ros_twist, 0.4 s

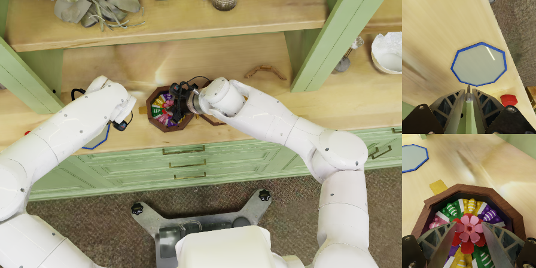R 566 83 242, 37 54 -75, 83 -56 1, 38. L 519 326 306, 27 39 -88, -82 57 1, 10. Camera 89 35 1233, 34 -4 -94, -11 -99 0

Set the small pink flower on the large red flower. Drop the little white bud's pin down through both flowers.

right_twist: {linear: {x: -0.001, y: 0.001, z: -0.030}, angular: {x: 0.00, y: 0.00, z: 0.00}}
right_gripper: {position: 0.027}
left_twist: {linear: {x: 0.000, y: 0.000, z: 0.000}, angular: {x: 0.00, y: 0.00, z: 0.00}}
left_gripper: {position: 0.006}
